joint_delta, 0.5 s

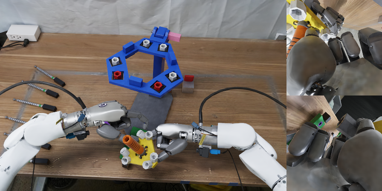R joints -49 -42 -30 -93 15 25 51, 336 10 121, -68 64 -35, -73 -64 25, 32, tips -31 -146 235, -28 -188 237, -7 -141 131, 15 -145 126, 32 -144 124. L joints 51 38 19 -86 7 -56 -30, 383 34 176, -24 -76 -60, 80 -50 32, 32, tips -49 140 238, -48 180 238, -18 134 146, 1 139 144, 16 150 121. Camera 2 10 853, 61 3 -79, 5 -100 1

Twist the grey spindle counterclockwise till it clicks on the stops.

R500500500499501501500468t500500500i500500500l500500500 L502556476482458508475503t500500500i500499500
